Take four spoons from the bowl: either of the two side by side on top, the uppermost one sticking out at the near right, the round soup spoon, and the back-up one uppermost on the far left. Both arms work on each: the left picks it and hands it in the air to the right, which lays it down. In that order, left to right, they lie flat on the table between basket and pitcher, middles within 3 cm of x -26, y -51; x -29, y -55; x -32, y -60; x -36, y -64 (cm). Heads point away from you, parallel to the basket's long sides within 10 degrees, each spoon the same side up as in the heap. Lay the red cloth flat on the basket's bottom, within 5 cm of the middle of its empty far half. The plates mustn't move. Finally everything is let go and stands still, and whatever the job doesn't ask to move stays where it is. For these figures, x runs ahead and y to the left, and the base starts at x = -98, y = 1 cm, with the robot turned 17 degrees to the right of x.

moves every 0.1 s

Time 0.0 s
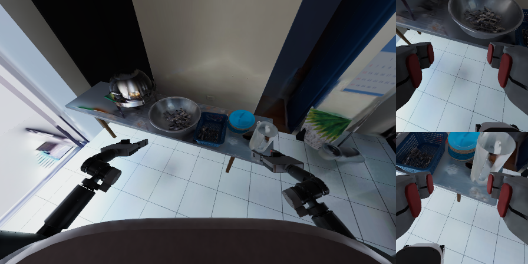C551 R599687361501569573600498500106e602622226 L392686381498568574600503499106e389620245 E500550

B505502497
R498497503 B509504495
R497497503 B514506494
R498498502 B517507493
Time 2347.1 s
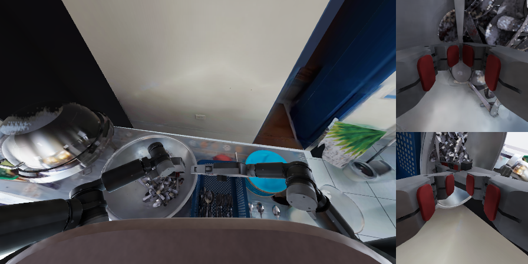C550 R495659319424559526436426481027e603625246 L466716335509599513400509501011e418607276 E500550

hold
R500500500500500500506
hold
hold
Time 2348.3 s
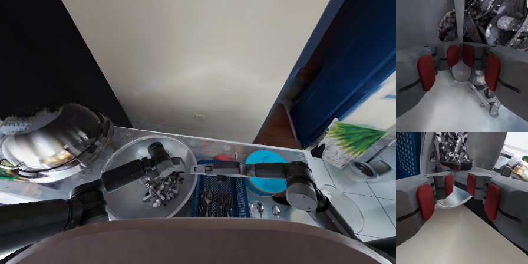C550 R495659319424559526436426481029e603625246 L466716335509599513400509501011e418607276 E500550

hold
hold
hold
hold
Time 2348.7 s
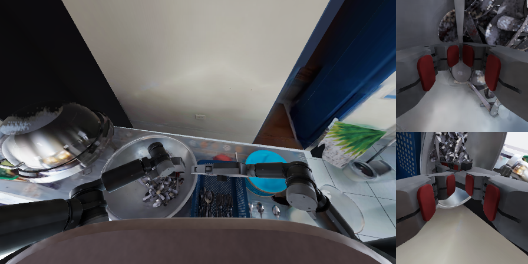C550 R495659319424559526436426481029e603625246 L466716335509599513400509501011e418607276 E500550

hold
hold
hold
hold
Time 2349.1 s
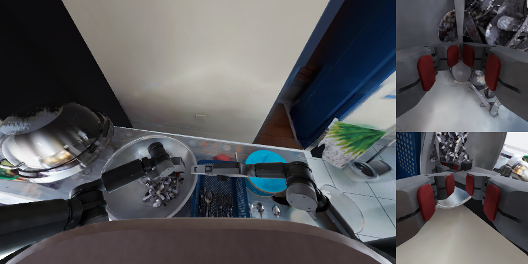C550 R495659319424559526436426481027e603625246 L466716335509599513400509501011e418607276 E500550

R500500500500500500505
hold
hold
R500501500500500500506
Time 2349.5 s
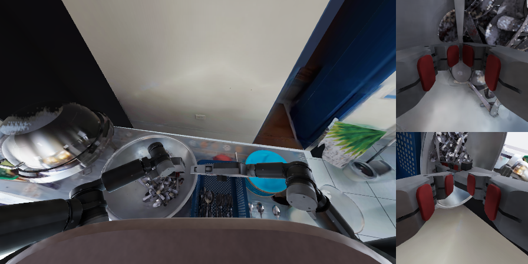C550 R495659319424560526436426481032e603625246 L466716335509599513400509501011e418607276 E500550

hold
hold
R500500500500500500505
hold
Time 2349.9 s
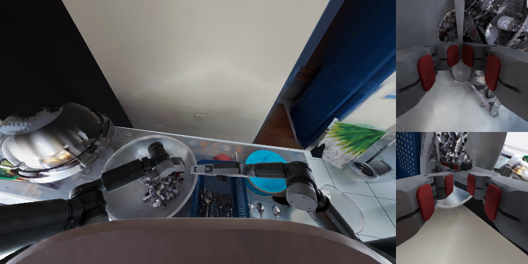C550 R495659319424559526436426481032e603625246 L466716335509599513400509501011e418607276 E500550

hold
hold
R500500500500500500505
hold
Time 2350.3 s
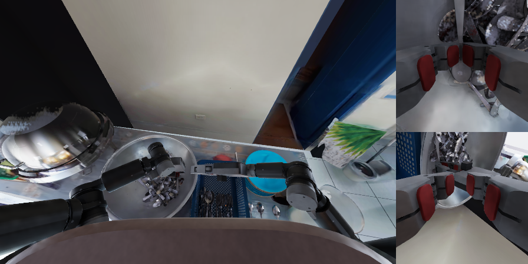C550 R495659319424559526436426481027e603625246 L466716335509599513400509501011e418607276 E500550

hold
R500501500500500500506
hold
hold
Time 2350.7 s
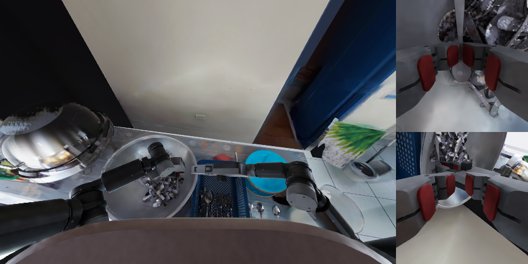C550 R495659319424559526436426481029e603625246 L466716335509599513400509501011e418607276 E500550

R500500500500500500506
hold
hold
R500501500500500500506
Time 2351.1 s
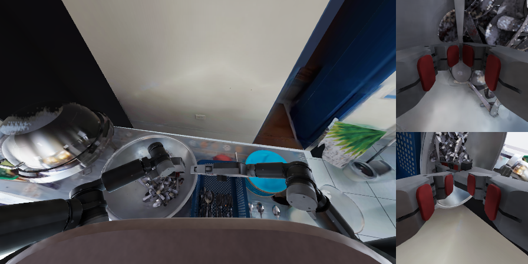C550 R495659319424559526436426481033e603625246 L466716335509599513400509501011e418607276 E500550

hold
hold
hold
hold
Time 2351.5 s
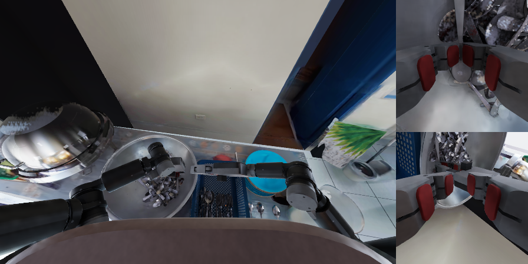C550 R495659319424559526436426481030e603625246 L466716335509599513400509501011e418607276 E500550

hold
hold
R500500500500500500506
hold
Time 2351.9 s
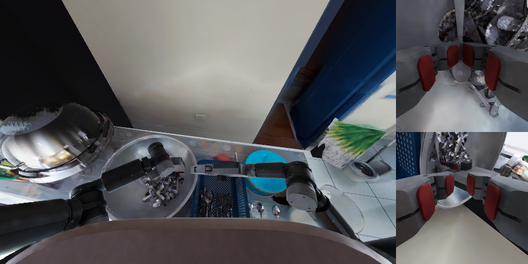C550 R495659319424559526436426481028e603625246 L466716335509599513400509501011e418607276 E500550

hold
R500500500500500500506
hold
hold
